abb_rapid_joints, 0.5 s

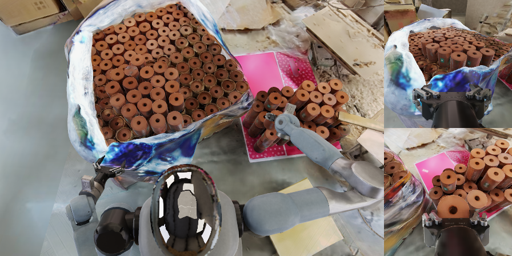R joints 22 9 -79 101 124 -15 43, 485 -498 491, 46 -21 -86, -43 -90 -1, 78. L joints 107 -79 -73 -135 -16 34 42, 301 335 570, 79 -22 -58, -25 -97 2, 104. Camera 13 -11 1653, 36 -2 -93, -6 -100 0
T_ROB_R: MoveAbsJ [22.1,9.3,-79.2,100.9,123.9,-15.4,43.1], vmax, fine, tool0;
T_ROB_R: g_MoveTo 78.0;
T_ROB_L: MoveAbsJ [107.2,-79.1,-72.8,-134.7,-16.4,34.3,42.1], vmax, fine, tool0;
T_ROB_L: g_MoveTo 103.6;

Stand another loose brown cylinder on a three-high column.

T_ROB_R: MoveAbsJ [11.0,10.5,-76.4,94.1,119.3,-11.9,34.9], vmax, fine, tool0;
T_ROB_R: g_MoveTo 37.0;
